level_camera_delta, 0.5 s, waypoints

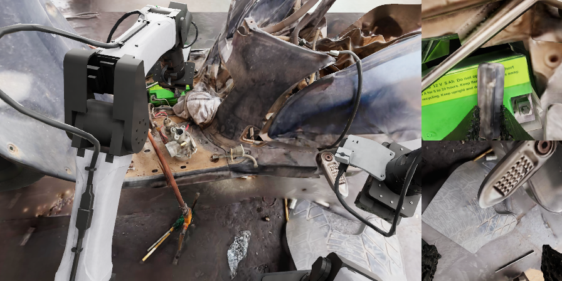R 319 427 158, 11 98 17, 55 -20 81, 79. L -72 542 490, 2 98 20, 100 0 -9, 18. Camera 556, 4 86 51, 100 -4 0

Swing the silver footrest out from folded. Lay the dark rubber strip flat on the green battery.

R500500500500500500499 L502500499500500501510
